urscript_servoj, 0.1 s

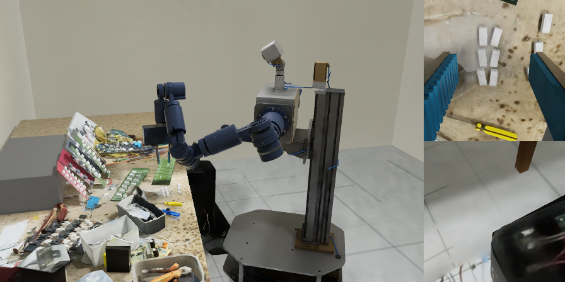R joints 112 -90 72 77 -11 -51 -158, 648 -414 -162, 76 -1 -65, 0 -100 1, 92. L joints -155 -78 129 -96 -62 133 -2, 510 356 137, 0 -1 -100, -85 -53 0, 40. Torso joints 416. Base. Head 0 34. Camera -135 1957 851, 24 -91 -34, -97 -26 0
servoj([1.9596, -1.5688, 1.2635, 1.3403, -0.1896, -0.8945, -2.7535]) # right
rq_move(0) # right
servoj([-2.7079, -1.3581, 2.2431, -1.6692, -1.0792, 2.3277, -0.0388]) # left
rq_move(145) # left
set_torso([0.416])
set_base([0.000, 0.000, 0.0000])
set_head([0.0001, 0.5882])

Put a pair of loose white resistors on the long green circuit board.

rq_move(3) # right
rq_move(148) # left
set_base([0.004, 0.001, -0.0074])
